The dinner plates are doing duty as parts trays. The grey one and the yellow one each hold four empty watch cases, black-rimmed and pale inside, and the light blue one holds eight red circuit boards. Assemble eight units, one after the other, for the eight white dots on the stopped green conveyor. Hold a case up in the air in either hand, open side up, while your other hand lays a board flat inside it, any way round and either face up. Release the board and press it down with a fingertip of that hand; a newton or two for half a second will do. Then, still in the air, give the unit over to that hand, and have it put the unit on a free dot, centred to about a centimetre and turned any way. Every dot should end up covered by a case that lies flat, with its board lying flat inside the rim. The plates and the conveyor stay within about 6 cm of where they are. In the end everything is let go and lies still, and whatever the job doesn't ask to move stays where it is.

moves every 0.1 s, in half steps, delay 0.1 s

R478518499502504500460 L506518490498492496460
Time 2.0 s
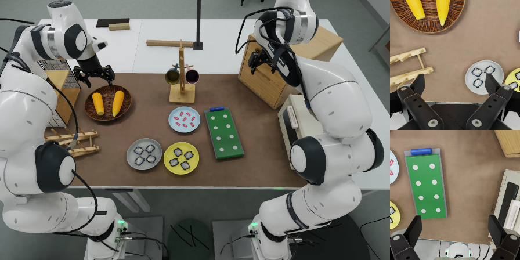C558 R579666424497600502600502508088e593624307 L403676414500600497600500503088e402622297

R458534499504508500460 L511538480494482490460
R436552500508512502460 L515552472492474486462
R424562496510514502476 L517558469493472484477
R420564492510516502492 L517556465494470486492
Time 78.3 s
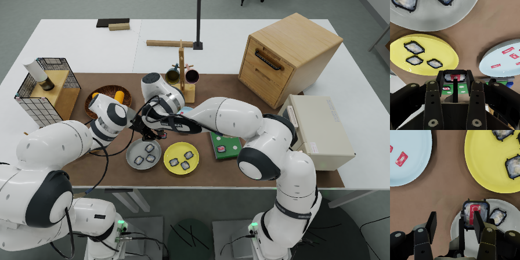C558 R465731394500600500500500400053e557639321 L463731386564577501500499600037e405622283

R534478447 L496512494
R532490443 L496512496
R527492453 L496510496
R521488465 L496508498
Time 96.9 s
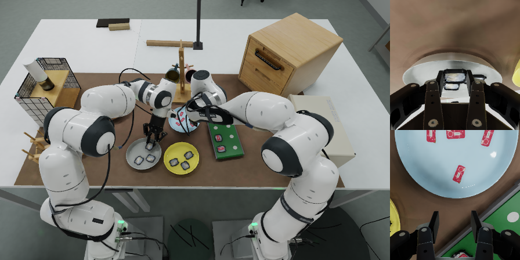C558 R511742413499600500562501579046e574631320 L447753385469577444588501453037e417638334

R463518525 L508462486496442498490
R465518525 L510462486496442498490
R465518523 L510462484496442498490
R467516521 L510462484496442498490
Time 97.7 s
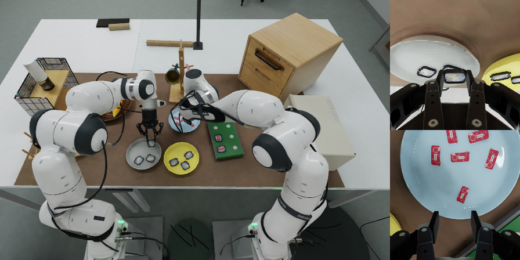C558 R503745417498600500562501578046e570636325 L450746386503576435600501507037e411635332

R477516517 L512472484502442498490
R480516515 L512474484502440498490
R482514515 L513474482502440498490
R484514513 L513474482502440498490
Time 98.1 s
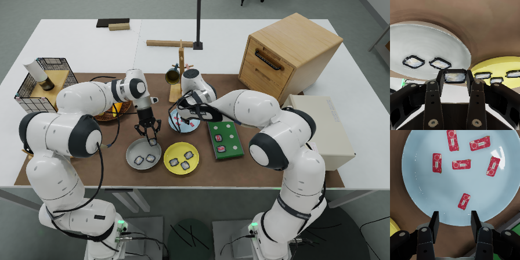C558 R500746418498600499562502578046e568637327 L452743386521576438594501533037e409632328

R484514513500504496500 L512474484502440498490
R486514514500504496500 L512476484502440498490
R486514512500504496500 L512476484502440498490
R488514512500504496500 L512476484502440498490
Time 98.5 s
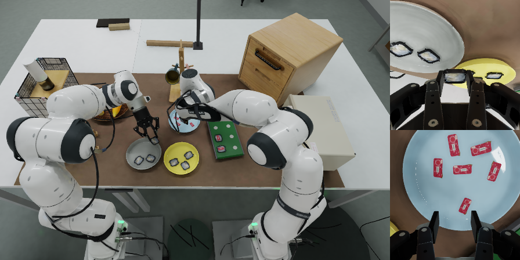C558 R498746419498600499562502578046e567638328 L454740386537576446582501558037e407628321

R488514512500504496500 L512476486502440498490
R490514512500504496500 L512476486504440500490
R490514512500504496500 L512478486504438500490
R492514512500504496500 L512478486502438500490
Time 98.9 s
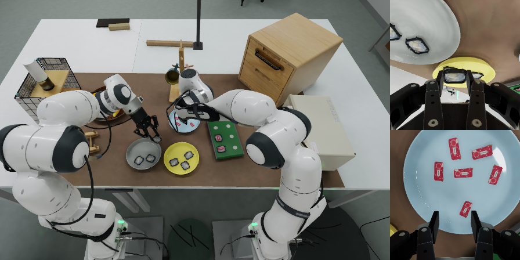C558 R497747419498600499562502578046e566639329 L457738386550576459563501578037e406625312

R492514510500504496500 L510478484502438500490
R492514510500504496500 L510480486502440500490
R492514510500504496500 L510482486502440500490
R494514510502504496500 L512484486502440500490
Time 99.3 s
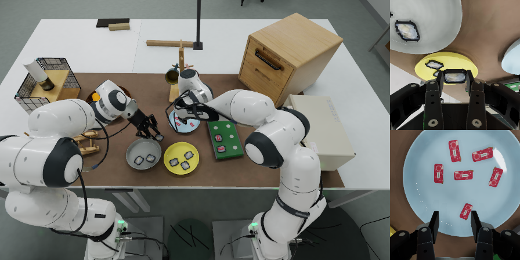C558 R497748420498600499562502578046e566640329 L459736387559576474539501592037e405623302

R494514510502504496500 L514484486502440500490
R496512508502504496500 L508488484502456500490
R496512510 L506488484502462502490
R496512510 L508490488502464502490
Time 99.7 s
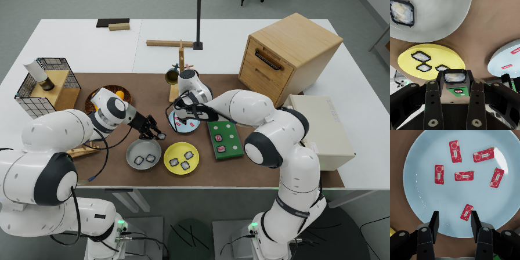C558 R496748420498600499562502578046e566640330 L462734387564576489516501599037e405622293

R496512510 L508490490502466500490
R496512510 L506494488502476500490
R496508508 L500496488500484500490
R500504506 L496496490500488500490
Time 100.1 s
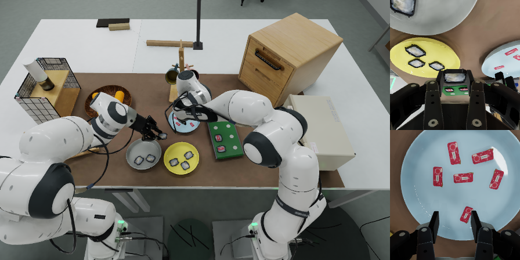C558 R496750420500600500563500577046e565641330 L463733387564576497504500600037e405622287

R502500504 L496498494500490500490
L496498494502492500490
L498498494502494500490
L498498494
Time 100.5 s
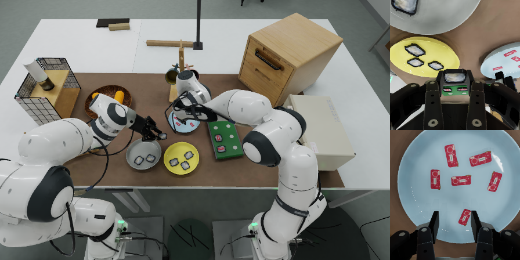C558 R496750421500600500564500577046e565642331 L463733386564576500500500600037e405622285

R500498496 L498498496
hold
hold
hold
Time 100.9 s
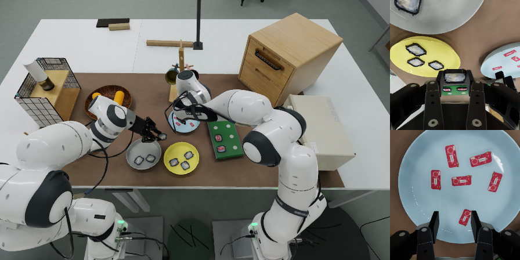C558 R496750421500600500564500577046e565642331 L463733385564577501499500600037e405622283

hold
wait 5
R476498497500498498479
R452498497500498498479
R450500498500500500480
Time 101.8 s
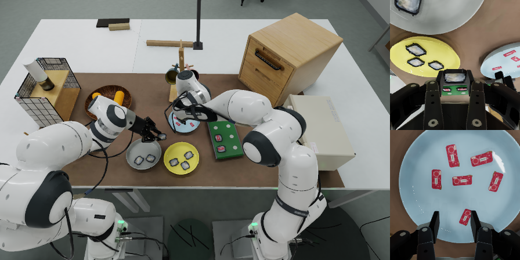C558 R495750421500600500563500577037e565642331 L463733385564577501499500600037e405622283

R446516500
R452530503
R460534505
R472538507 L502498504
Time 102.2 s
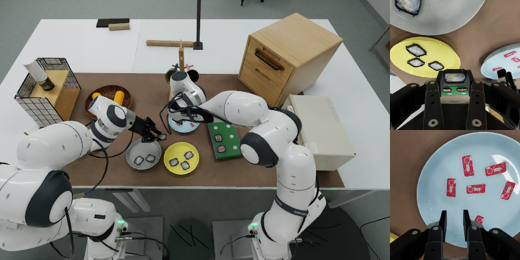C558 R489750419500600500563500578025e562643332 L463733385564577501499500600037e405622284

R482538507 L502498504
R488534510
R490526512
R488518512
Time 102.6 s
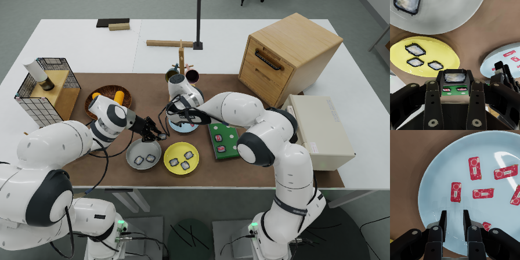C558 R488754418501600498563501578025e561645333 L463733386564577501499500600037e405622284

R488512514
R488510514
R488510514
R488510514
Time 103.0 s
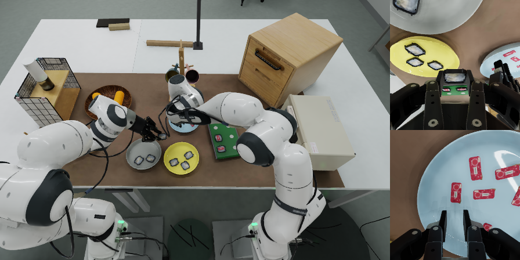C558 R488755418501600499563501578025e561645333 L463733386564577501499500600037e405622284

R490510512
R492508508
R494510506
R496512502
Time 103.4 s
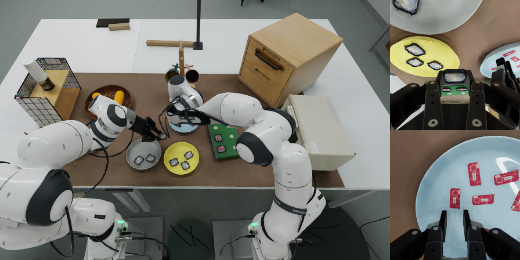C558 R487756419500600500564500577025e560646334 L463733386564577501499500600037e405622284

R498514500
R500516500
R500514500
R500510500
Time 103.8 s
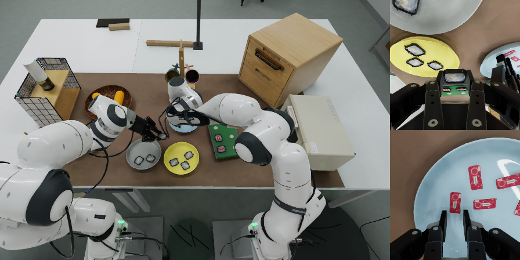C558 R486758419500600500564500577025e560647335 L463733386564577501499500600037e405622284

R502506500
R502506500
R502506500
R502506498
R502506498
R502506498
R502506498
R502506498
R502506498
R502506498
R502506498
R502504498
R502504498
R502504498500500498475
R502504498500500498475
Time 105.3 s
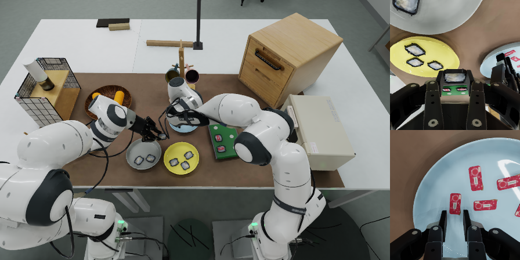C558 R486759419500600500563500577025e559647335 L463733386564577501499500600037e405622284

R502504498500500498476
R506506500498500498488
R506506500498500500488
R506506500498500500488
R506506500
R506506500
R506506500
R506506500
R506506500
R506506500
R506486500498498500490
R504466500498494500490
R502428492498478500490
R500388484498464500490
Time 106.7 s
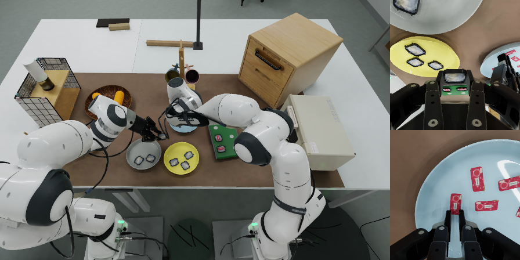C558 R485758420500600501562500579013e560646334 L463733386564576501499500600037e405622284

R493356460498452498490
R486336438498444498490
R492368442496458500490
R488382426496456500490
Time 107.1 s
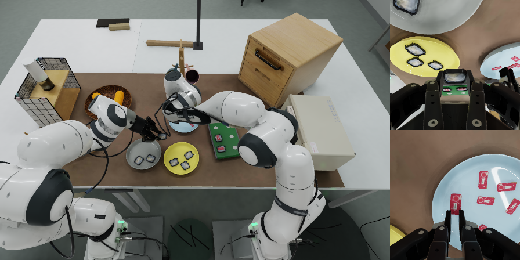C558 R482744416500600501546499589013e561643331 L463733386564576501499500600037e405622284

R487396410496452498490
R483412397496450498490
R481422389496450498490
R485432391498454498490
